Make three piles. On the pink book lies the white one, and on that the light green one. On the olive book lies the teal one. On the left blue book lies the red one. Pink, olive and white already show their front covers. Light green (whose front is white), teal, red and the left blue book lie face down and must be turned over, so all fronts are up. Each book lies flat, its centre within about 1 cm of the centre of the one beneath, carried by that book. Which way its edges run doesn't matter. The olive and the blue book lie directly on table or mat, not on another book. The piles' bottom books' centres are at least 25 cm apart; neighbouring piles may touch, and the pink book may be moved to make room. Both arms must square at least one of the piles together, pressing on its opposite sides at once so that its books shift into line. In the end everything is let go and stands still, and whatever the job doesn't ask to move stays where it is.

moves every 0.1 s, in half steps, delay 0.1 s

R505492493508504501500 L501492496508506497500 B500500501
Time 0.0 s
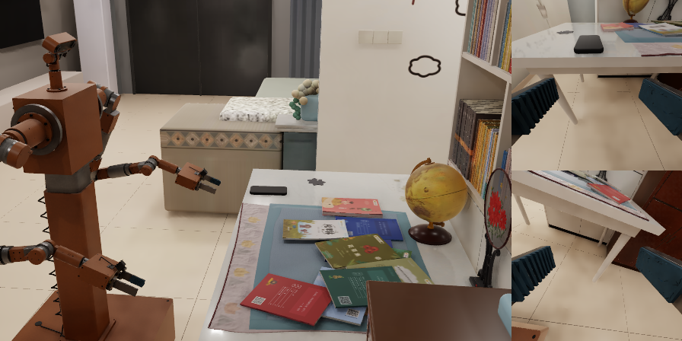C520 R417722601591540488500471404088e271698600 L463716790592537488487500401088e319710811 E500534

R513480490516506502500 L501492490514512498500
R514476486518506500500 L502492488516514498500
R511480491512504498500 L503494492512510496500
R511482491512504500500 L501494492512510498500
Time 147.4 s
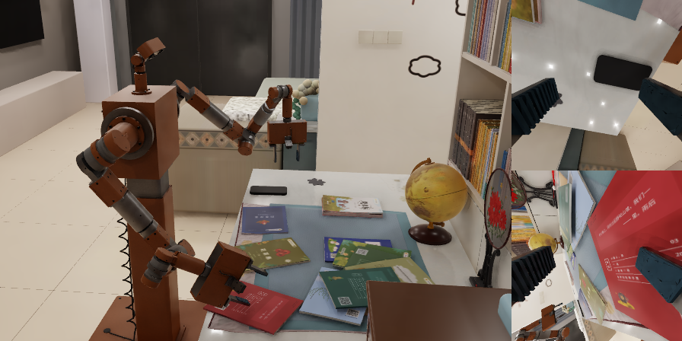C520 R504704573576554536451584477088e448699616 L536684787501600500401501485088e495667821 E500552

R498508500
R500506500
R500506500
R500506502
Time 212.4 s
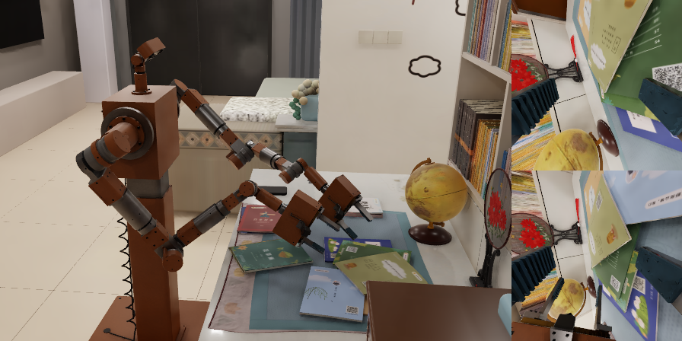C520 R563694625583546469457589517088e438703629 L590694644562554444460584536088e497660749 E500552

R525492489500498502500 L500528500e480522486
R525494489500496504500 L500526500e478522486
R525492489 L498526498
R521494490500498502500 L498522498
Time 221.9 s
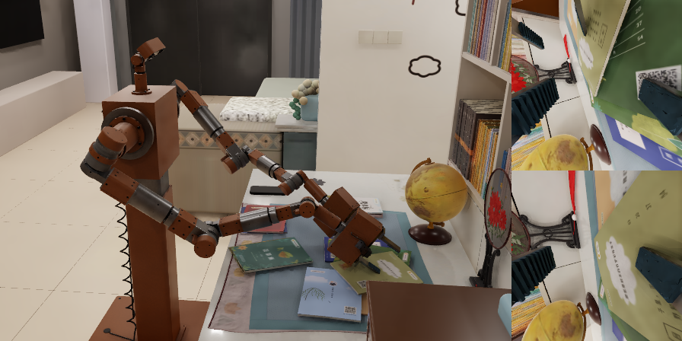C520 R604703609582553479448585514088e468684617 L591704643563553443461585536088e493664746 E500552

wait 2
R496502500
R492502503
R492502503
R492502503
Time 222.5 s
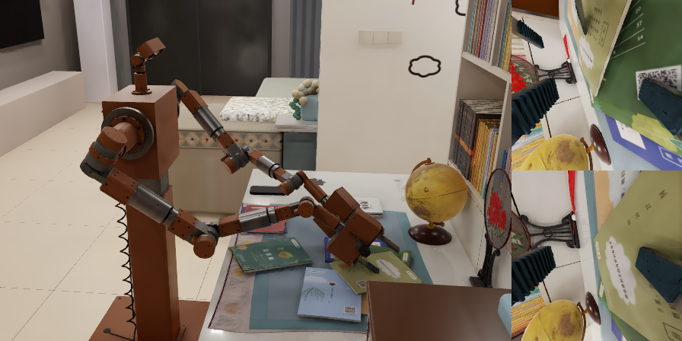C520 R603703609582554479448584514088e467685617 L591704643563553443461585536088e493664746 E500552

R492504503
R492504503
R492502503
R494502503
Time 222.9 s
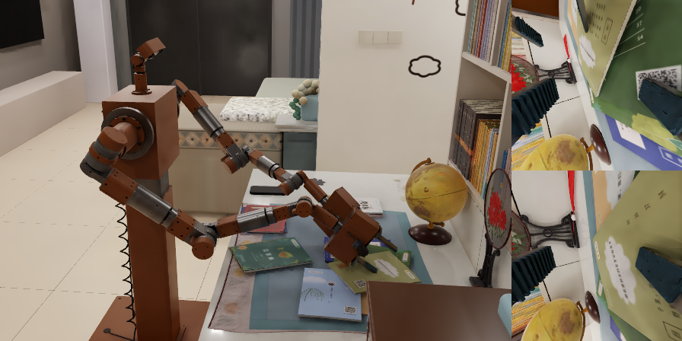C520 R602703610582554479448584514088e466686617 L591704643563553443461585536088e493664746 E500552

R498504502
hold
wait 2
R498490500 L500490500
R498478500 L500478500
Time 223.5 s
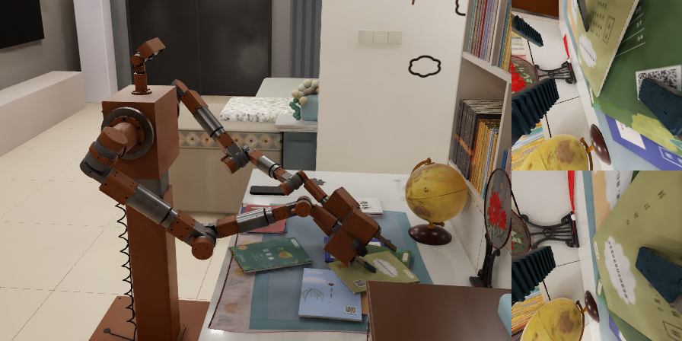C520 R601703610582554479448584514088e466686618 L590704643563554443460584536088e493664746 E500552

R500480500 L502478500
R494484503 L502476500
R486478504502500498500 L500474500
R488482503 L500478500
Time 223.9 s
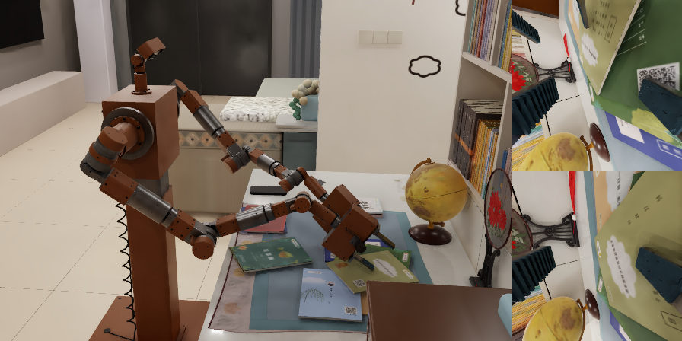C520 R600700611581555479447584514088e466686618 L590701644562555444459584536088e494664747 E500552

R482494504 L498486502
R477496507498502498500 L495490507
R475498507 L493490509e493520511
R473500507 L493490509e493520511
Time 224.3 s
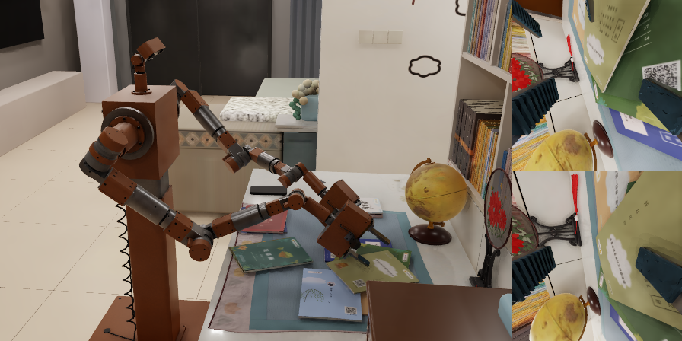C520 R596698612582554479448584514088e463688619 L590698645562554444459584536088e494665748 E500552

R472498505500500498500 L491490507
R473498507500502496500 L491490509
R475500507 L493492509
R483502506 L497494506
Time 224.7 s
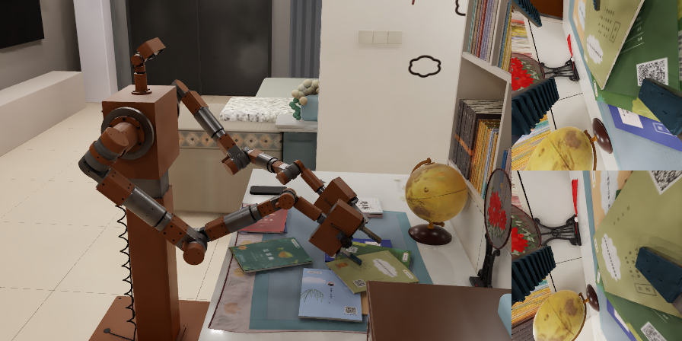C520 R590697613582552478450585515088e458692621 L588696647562554444459584536088e493668750 E500552

R483500506 L493494511
R477498507498500498500 L486492516
R475498507 L484492518
R473498507500502496500 L484492520e488528517
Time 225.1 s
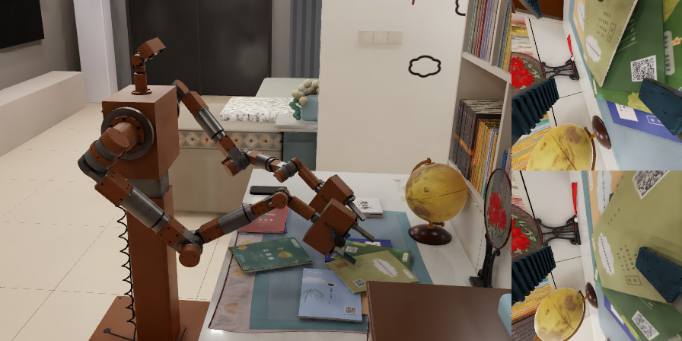C520 R585697614583552477450586514088e454695622 L585695650562554444459584536088e493671754 E500552

R473498507 L484494520e486528516
R473502509 L484494518
R475500509 L486494520
R483500506500500498500 L489494513
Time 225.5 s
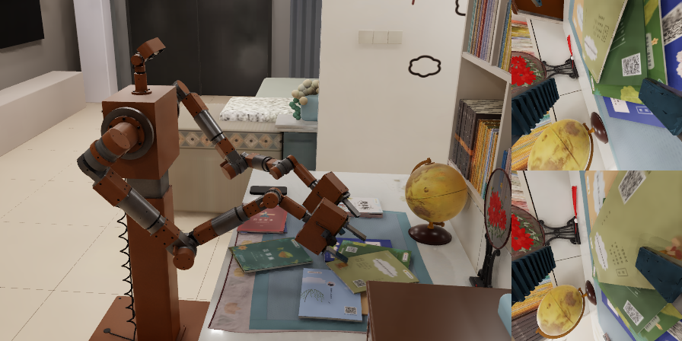C520 R579697616583550476452586515088e450698624 L582694654562554444459584536088e491675757 E500552

R483498506 L489494511
R475500507498502498500 L486492516
R475498509 L484492520
R475500509 L486492520
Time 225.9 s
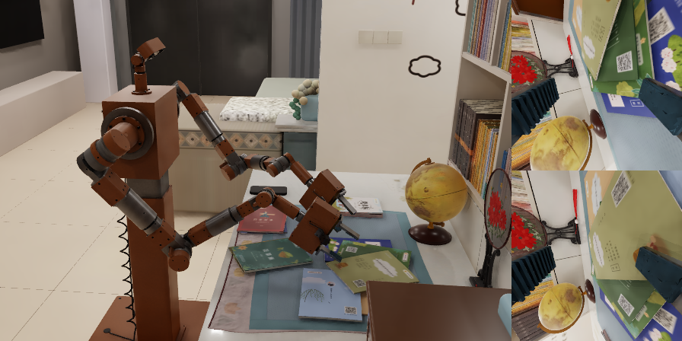C520 R575697617584549475453587514088e445700626 L579693658562554444459584536088e490678761 E500552

R475498509500500496500 L486494520e485522514
R475498509 L484492518e485522512
R475502509 L484492516
R481500506 L489492511
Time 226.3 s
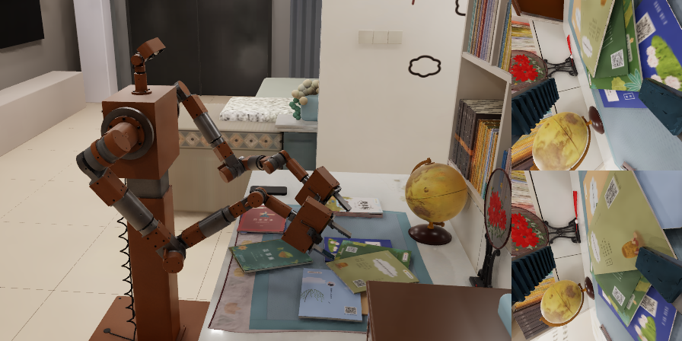C520 R569697619584548475455588514088e440702627 L575692662562554444459584536088e488681764 E500552

R485498506500502498500 L491496511
R485498506 L491494513
R483500508e486508498 L491494513
R485500506 L491494511
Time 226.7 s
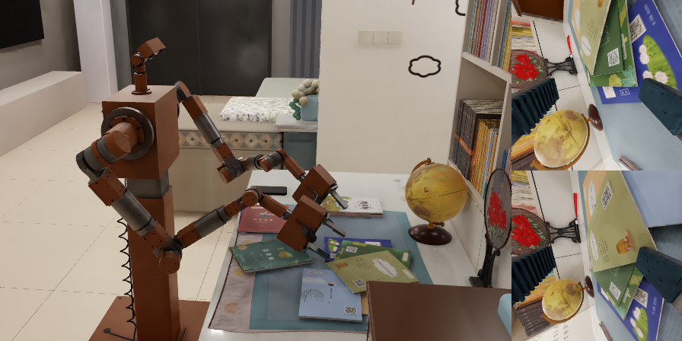C520 R565696621585547474455588515088e437704629 L573691665562554444459584536088e487683766 E500552

R487498506498500498500 L491496509
R488500503 L493496509
R491500505 L495496509
R490498503 L495496507e488510501
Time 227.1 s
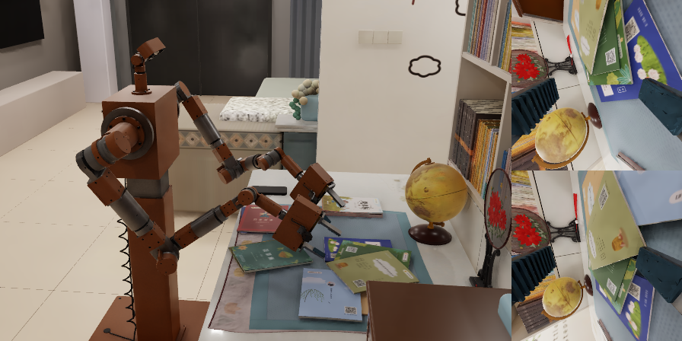C520 R563696622585546474456589514088e435705629 L571691667562554444460584536088e487685768 E500552

R490498503 L495496507e488512499
R492500503500500498500 L496496504
R494500503 L496496504
R494500503 L496496504
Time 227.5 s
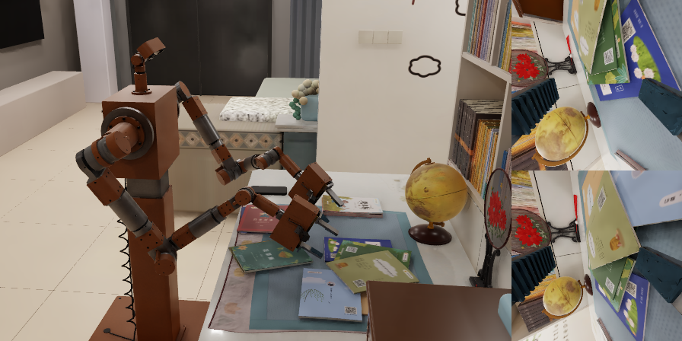C520 R561696622585546474456589514088e433705629 L570691668562554444459584536088e485686768 E500552

R494498503 L496496504
R494498503 L496496504
R492500503 L497496506
R492500501500502498500 L496496504
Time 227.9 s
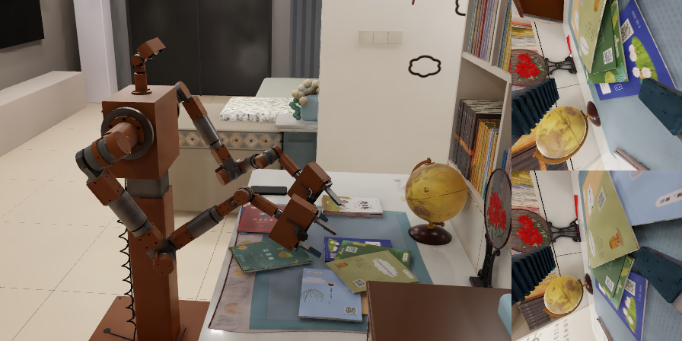C520 R559696623585545474457589514088e432706630 L569690669562554444459584536088e485687769 E500552

R494500501 L496496504
R494500503 L496496504
R494498503 L496496504
R494500503 L496496504
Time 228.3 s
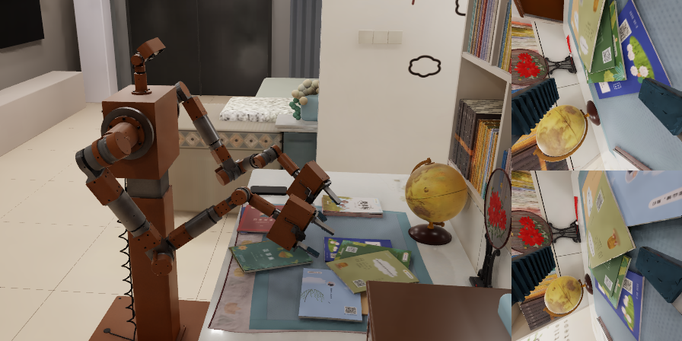C520 R558696623585545473457589514088e431706630 L569690670562554444459584536088e484687770 E500552

R496500502 L498496502
hold
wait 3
L509494509500498498500e498502502
L530480531504492496500e502498498
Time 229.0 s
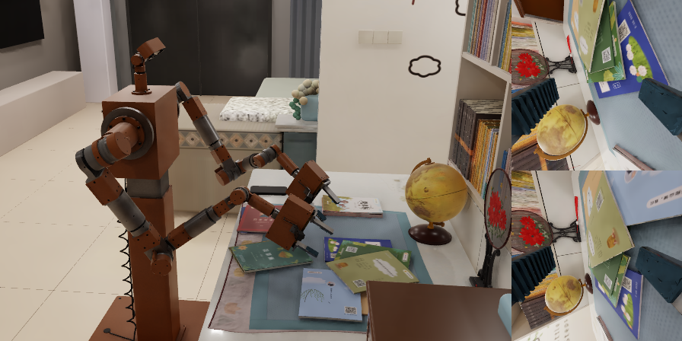C520 R557696624585545473458589514088e430706631 L568690671563554444460584536088e484687770 E500552

L556462564509484493500e507492493
L578446598511478491500e511486489
L589432629515470490500e512482485
L586430657518464496500e516476478
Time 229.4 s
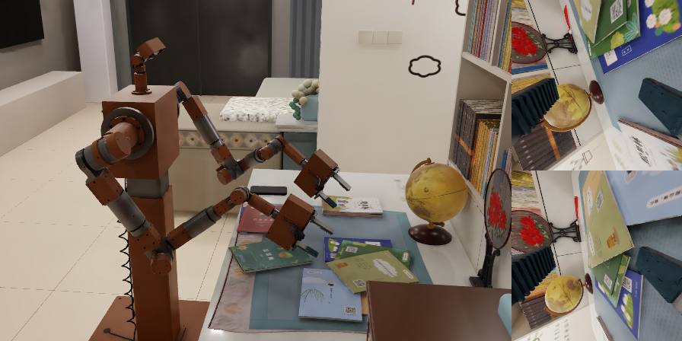C520 R557696624585545473458589514088e430706631 L582682689573555458459583537088e486686769 E500552

L573432683518460500500e517472476
L553440703519456506500e517472476
L524456713516454516500e517468472
L492476712511454525500e516466468
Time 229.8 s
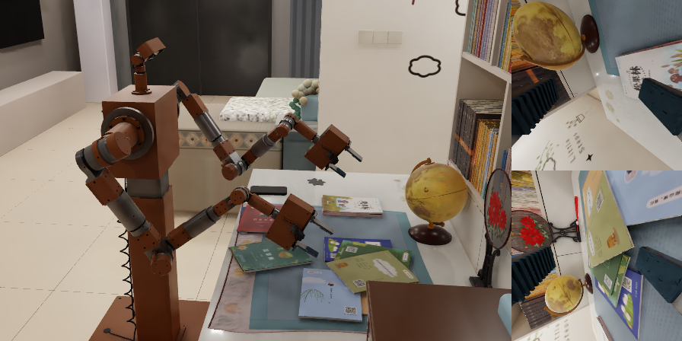C520 R557696624585545473458589514088e430706631 L595669732579561492444576534088e489680764 E500552

L458496700506456532500e512466468
L425516676500460538500e512466468
L400532644495464543500e510466467
L380544610489470548500e508466467
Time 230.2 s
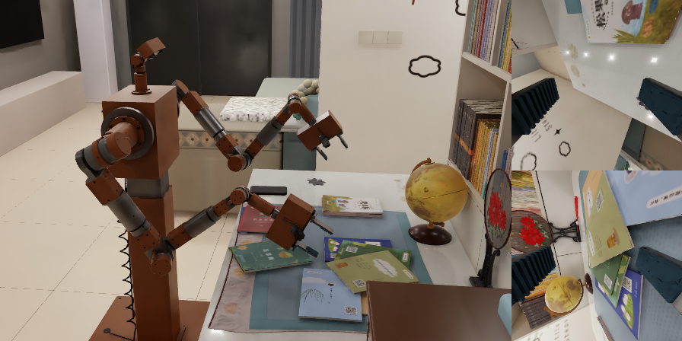C520 R557696624585545473458589514088e430706631 L583671774557580518418555514088e492672757 E500552

L373546573483476546500e507466469
L370544543479478545500e505470471
L379536516477484543500e505470473
L393528498476490537500e503474477
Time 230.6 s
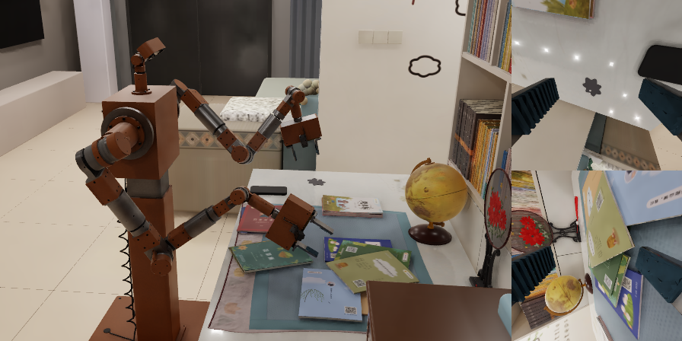C520 R557696624585545473458589514088e430706631 L554681789521597514403522493088e493666751 E500552

L414518488479492529500e502480482
L440510487484494520500e500484486
L467504492491498511500e501490492
L487502495e500496498
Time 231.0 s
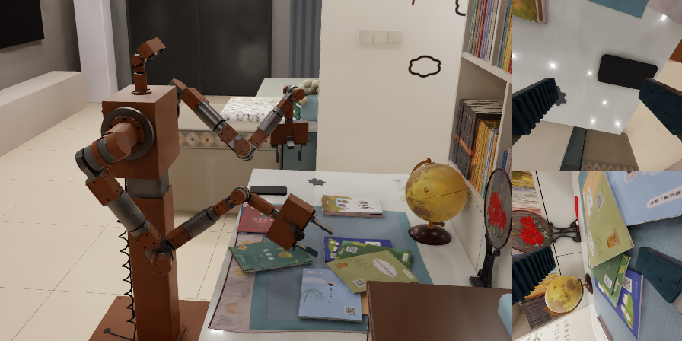C520 R557696624585545473458589514088e430706631 L538684787501600501401501486088e494662747 E500552

L498500498
hold
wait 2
R506510497
R511520495
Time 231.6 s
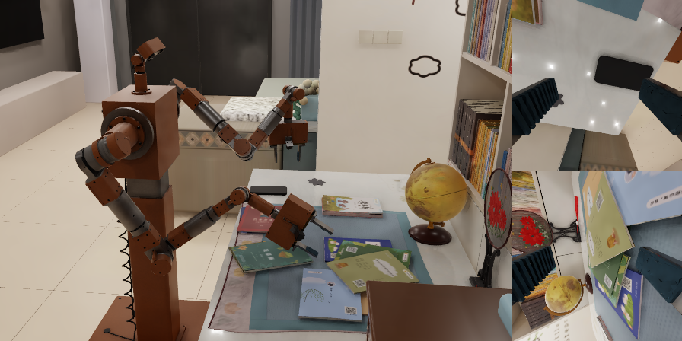C520 R557696624585545473458589514088e430706631 L537684786501600500401501486088e494662746 E500552

R511526495500502502500
R511526495
R512524497
R507518495500500502500
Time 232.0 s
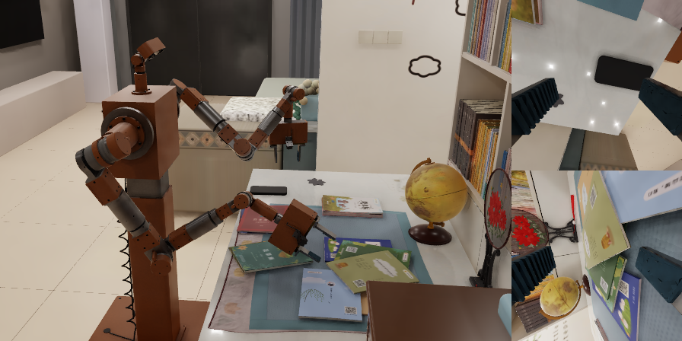C520 R560701624585545473457589515088e430706630 L537684786501600500401501486088e494662746 E500552

R513516494
R521514494
R521514492500500502500
R517512492
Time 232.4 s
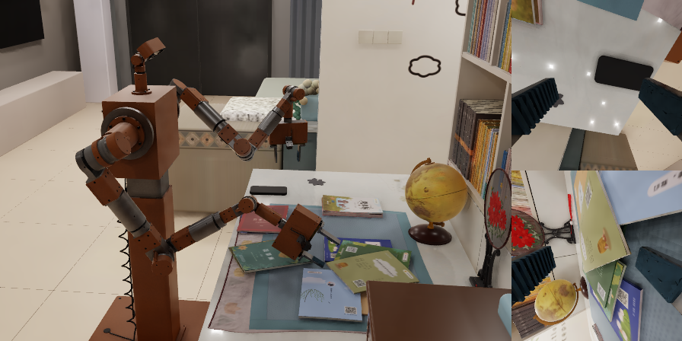C520 R563705622584546473456589515088e432706629 L537684786501600500401501486088e494662746 E500552

R519506492
R523504491
R525504491
R517502494
